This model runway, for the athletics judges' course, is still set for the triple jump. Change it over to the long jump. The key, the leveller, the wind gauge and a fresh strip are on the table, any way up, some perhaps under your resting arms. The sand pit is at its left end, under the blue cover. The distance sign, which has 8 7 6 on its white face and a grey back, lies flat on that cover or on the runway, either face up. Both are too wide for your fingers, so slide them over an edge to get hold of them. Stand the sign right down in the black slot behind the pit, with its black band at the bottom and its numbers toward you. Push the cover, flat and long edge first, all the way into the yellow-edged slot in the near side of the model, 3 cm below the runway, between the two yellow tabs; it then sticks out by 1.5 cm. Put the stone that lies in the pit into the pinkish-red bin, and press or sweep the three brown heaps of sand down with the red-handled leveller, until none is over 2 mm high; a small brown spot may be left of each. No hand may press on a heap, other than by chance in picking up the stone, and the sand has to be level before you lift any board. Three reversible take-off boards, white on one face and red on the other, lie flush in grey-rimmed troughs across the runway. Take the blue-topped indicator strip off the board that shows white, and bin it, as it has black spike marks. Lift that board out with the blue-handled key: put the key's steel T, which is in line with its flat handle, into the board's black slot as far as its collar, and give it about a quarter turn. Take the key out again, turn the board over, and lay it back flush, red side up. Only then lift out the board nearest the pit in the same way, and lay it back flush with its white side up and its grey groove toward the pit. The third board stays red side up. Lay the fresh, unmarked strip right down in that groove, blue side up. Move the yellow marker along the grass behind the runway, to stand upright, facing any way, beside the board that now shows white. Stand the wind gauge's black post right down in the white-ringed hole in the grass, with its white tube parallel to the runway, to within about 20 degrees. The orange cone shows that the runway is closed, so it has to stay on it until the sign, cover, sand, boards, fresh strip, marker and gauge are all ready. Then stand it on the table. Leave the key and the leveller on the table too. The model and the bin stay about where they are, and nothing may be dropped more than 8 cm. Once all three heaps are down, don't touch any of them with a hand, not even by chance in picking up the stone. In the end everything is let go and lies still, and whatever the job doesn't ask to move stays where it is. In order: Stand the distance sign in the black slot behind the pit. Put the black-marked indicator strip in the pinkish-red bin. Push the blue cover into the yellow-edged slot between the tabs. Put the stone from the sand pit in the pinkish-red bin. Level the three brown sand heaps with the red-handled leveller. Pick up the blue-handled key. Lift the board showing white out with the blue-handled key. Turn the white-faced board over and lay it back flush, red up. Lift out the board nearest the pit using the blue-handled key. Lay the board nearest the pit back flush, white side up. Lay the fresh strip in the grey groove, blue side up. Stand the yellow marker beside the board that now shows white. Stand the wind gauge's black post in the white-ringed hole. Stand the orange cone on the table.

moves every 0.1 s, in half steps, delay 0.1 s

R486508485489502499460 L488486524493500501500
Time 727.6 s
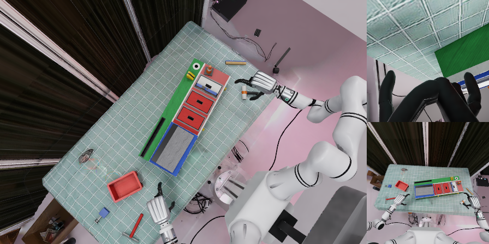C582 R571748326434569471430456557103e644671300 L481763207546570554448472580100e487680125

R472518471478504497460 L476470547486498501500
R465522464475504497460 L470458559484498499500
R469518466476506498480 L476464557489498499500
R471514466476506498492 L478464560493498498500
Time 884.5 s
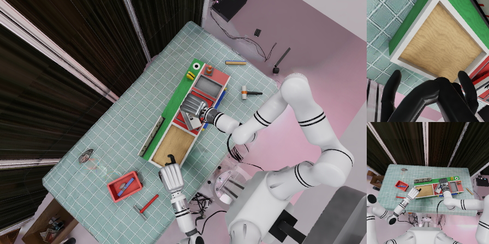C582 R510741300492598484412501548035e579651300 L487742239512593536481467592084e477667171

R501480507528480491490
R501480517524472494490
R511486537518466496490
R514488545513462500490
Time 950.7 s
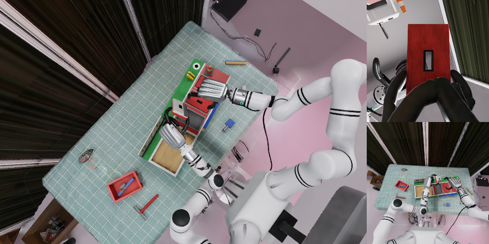C582 R516721306456580458412472538083e613643306 L495717293537491592411468533063e498693195

R439462499510492500500 L473492488519496485490e499504496
R459476499506496501500 L478492492512496493490
R468486495506496498500 L488492494506498501490
R467488490505496496500 L493492498
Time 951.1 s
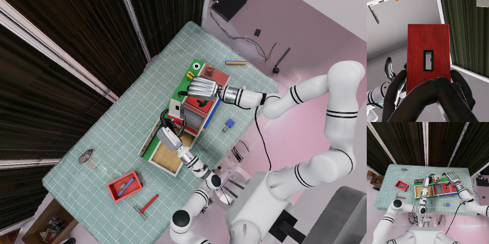C582 R507716306457582462411470534083e608640305 L492717292535481592408472529063e498694194

R467490490 L494490499
R474496492503496498500 L494490499
R479498493 L494490499e501488512
R484498492 L494490499e500486513
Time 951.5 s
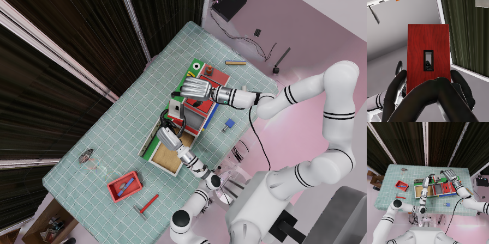C582 R501713305459584464410469531083e603638304 L492717292535480591409472529063e498694194

R487500493500498497500 L496492501
R489502493 L497496500
R489500493502498499500
R489500493
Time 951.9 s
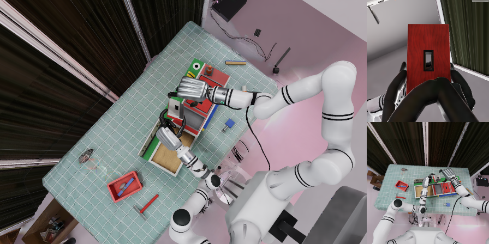C582 R498712305460584464410470530083e601637303 L491716292535480592409471529063e498693195

R488500494502498499500
R493502498
R499506496 Le502492509
R501506494 Le502492509
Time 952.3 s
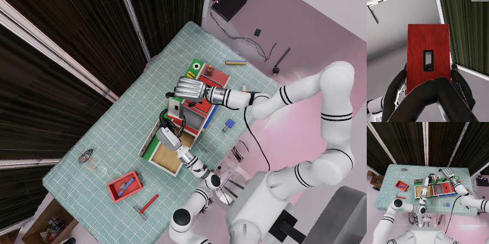C582 R497711305460585465409469529083e600637303 L491716292535480592409471529063e498692196

R501506494
R501504494
R501504494
R500504497
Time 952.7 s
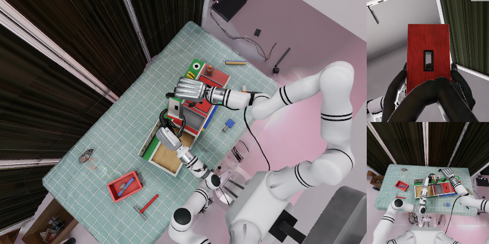C582 R497711304460585464409469529083e600637303 L491716292535480592409471529063e498692196

hold
hold
hold
hold
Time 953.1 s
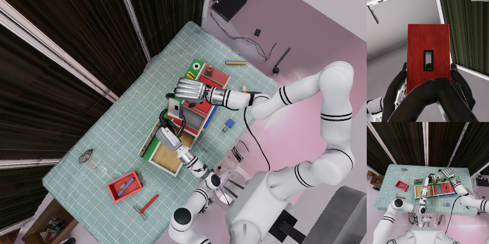C582 R497712304461585464409470529083e600637303 L491716292535480592409471529063e497690196

R506494482509490508500 L505496481494512492490
R516490465517478515500 L509492460488524484490
R519488452518474519500 L504488449487530483490
R517484457519474521500 L505490451485530484490
R516484455520474522500 L508492451485530484490
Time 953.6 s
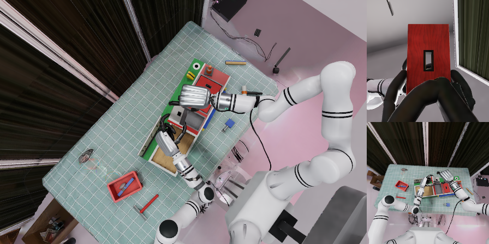C582 R500710297457584468410459512083e605642306 L493715285548482586412483545063e487681188

R517484457520474522500 L510490451484530482490
R518486455519474521500 L510492451482532484490
R520488457519474521500 L509490450485532484490
R518488458519474521500 L509492450483532485490
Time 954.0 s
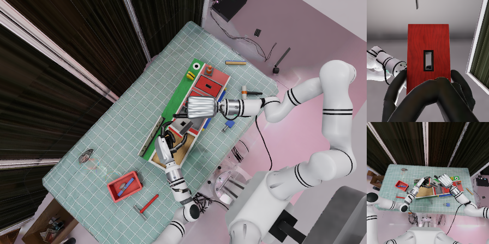C582 R504707287449581471418444486083e610650308 L495712274565482574425502567063e478662173

R517488457519474521500 L511494449483532485490
R518488455520474522500 L511494449485532487490
R518490455520474522500 L509498447483530488490
R518490455519474521500 L511496449484532489490
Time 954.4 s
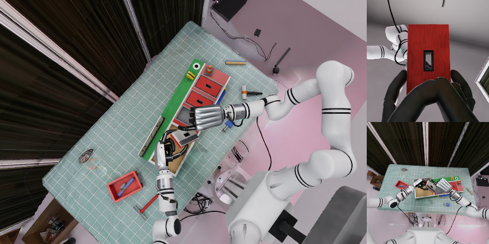C582 R507705278443577472432436464083e612656309 L498710264577479560443519580063e476650162

R518490455519474521500 L512496450484532489490
R518490455519474521500 L511498449485534491490
R518492455519474521500 L512498447485534491490
R517492454519474521500 L515498448485536491490
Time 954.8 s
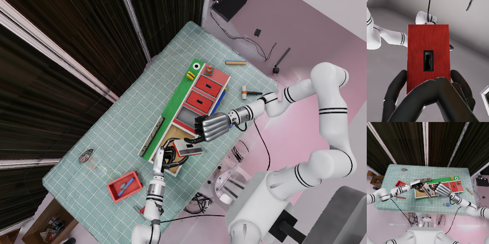C582 R510704271438573472447434446083e611659310 L499708256584474547462533586063e477644159

R516494452519474521500 L516494449486534488490
R517494454520474522500 L516494449487534487490
R517496454520474522500 L519494450486534485490
R516496452519474521500 L514498469491522492490
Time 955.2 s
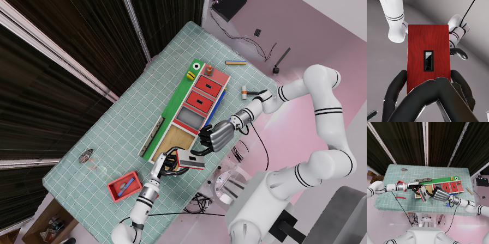C582 R514703261432567470471438427083e607663310 L502706245591468528488546588063e479641165

R516498452519474521500 L509502488499508498490
R515498458518476519500
R515500463515480516500
R509500470513484513500
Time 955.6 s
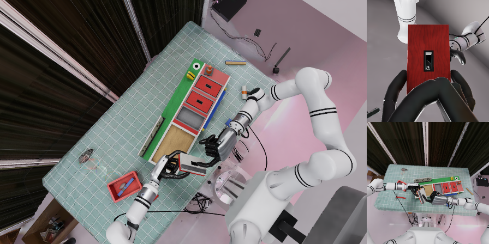C582 R517703254429562467489444418084e603665309 L503706243591468525492546588063e479642167

R506500482506490508500
R505498486505492506500
R506498485506492508500
R505500484506492508500
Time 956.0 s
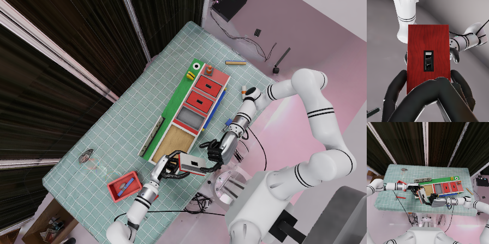C582 R518703249427559466500449414084e600666309 L503706243591468525492546588063e479642167

R505500486505492506500
R505498486504492505500
R505498486505492506500
R503500488505494506500
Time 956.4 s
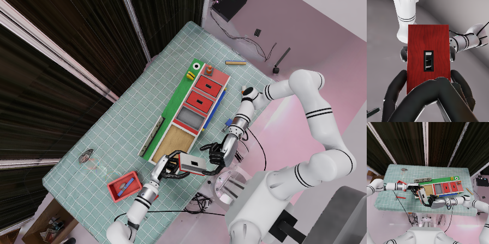C582 R519704247427558464505452412084e599667309 L503706243591468525492546588063e479642167

R501498492
R502498496
R500498497
R500498500
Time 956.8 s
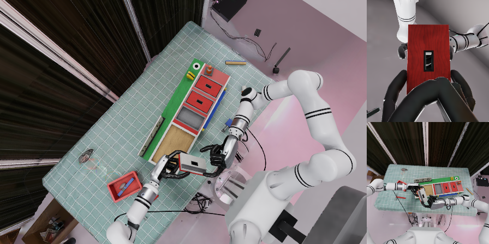C582 R520704246426557464508454412084e597667308 L503706243591468525492546588063e479642167

hold
R488506494
R480512490500498500500
R479514489
R482512494
R489506496
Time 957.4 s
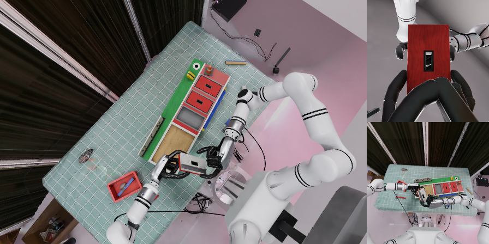C582 R516706244427557463509454412084e594670308 L503706243591468525492546588063e479642167

R490506497
R489506496
R488508494
R488508494
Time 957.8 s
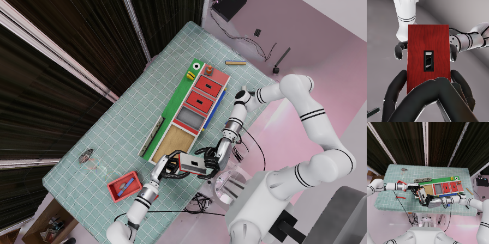C582 R514708243427557463509454412084e593671307 L503706243591468525492546588063e479642167

R488508494
R493504498499500498460
R497500500499500498460
R498498501500500500460
